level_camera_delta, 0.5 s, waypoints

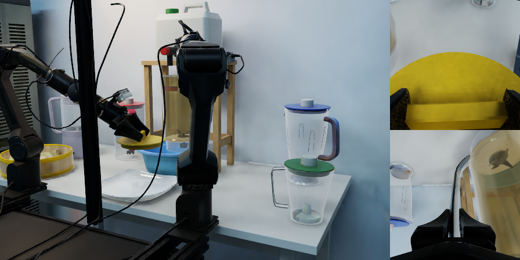R 47 125 1202, 28 70 66, -90 -5 43, 13. L -158 223 1141, 84 52 -11, -14 2 -99, 66. Camera 421, 0 18 98, 100 1 0

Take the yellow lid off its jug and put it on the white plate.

R500500500500500500487 L478596552499464497460
